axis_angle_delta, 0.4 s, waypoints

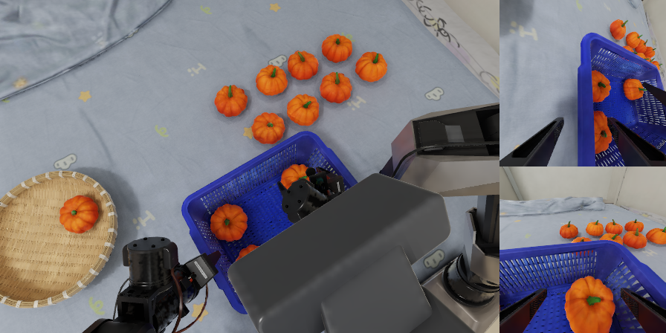R 310 -169 95, 71 -18 -68, -21 -98 3, 84. L 269 87 105, 21 -52 -83, -4 -85 52, 51. Camera 176 46 747, 31 -20 -93, -54 -84 0

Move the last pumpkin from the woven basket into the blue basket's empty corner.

right position: -0.1 1.1 3.3; rotation: -0.04 0.10 0.99 21.7; gripper: 8.4
left position: 5.5 4.9 2.7; rotation: 0.03 -0.80 -0.61 11.0; gripper: 6.9
